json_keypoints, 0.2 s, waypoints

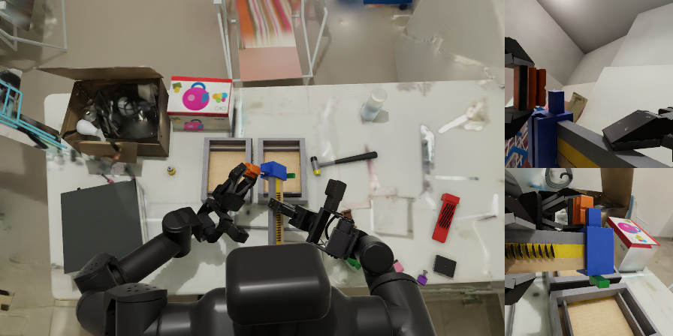R 305 -43 218, 53 66 -53, -2 -62 -79, 50. L 402 39 238, 67 -61 42, -3 -59 -81, 44. Camera 36 23 1308, 33 0 -94, -3 -100 -1
{"right": {"points": [240.9, -121.8, 281.5, 305.6, -21.1, 245.5, 304.4, -64.3, 190.5]}, "left": {"points": [321.3, 112.6, 188.1, 401.2, 20.7, 212.4, 403.4, 58.3, 263.9]}}

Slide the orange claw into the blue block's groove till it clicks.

{"right": {"points": [237.8, -118.9, 281.8, 303.3, -30.9, 230.9, 302.1, -48.1, 207.8]}, "left": {"points": [322.8, 108.5, 185.3, 402.9, 29.3, 227.9, 403.7, 41.3, 243.9]}}
